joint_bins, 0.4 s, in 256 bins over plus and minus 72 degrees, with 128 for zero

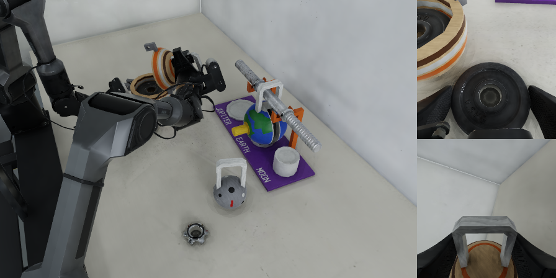R joints 40 136 -90 -35 -43 99, 431 178 156, 44 89 -8, 23 -20 -95, 62. L joints -52 110 -16 -51 -48 1, 268 174 16, 75 -1 -66, -1 -100 0, 94. Camera 126 -558 669, 31 64 -71, 89 -45 -1

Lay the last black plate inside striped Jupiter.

128 128 128 128 128 128 55 128 119 127 120 134 139 136
